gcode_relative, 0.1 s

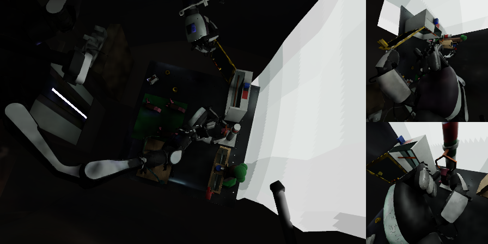R 611 16 86, 91 1 -41, 1 -100 0, 29, tips 19 100 73, 20 45 77, 16 74 8, 35 72 0, 52 73 -14. L 482 321 197, 30 9 -95, 28 -96 0, 45, tips 32 -104 70, 30 -33 72, 21 -72 11, 36 -69 -3, 50 -67 -14. Camera 531 -268 1162, -7 25 -97, 97 26 0

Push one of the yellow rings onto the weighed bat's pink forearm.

T1 G91 G1 X0.0 Y0.0 Z0.0 A-0.1 B-0.1 C-0.1 S36.4
T2 G91 G1 X0.0 Y0.0 Z0.0 A0.0 B0.0 C0.0 S50.4
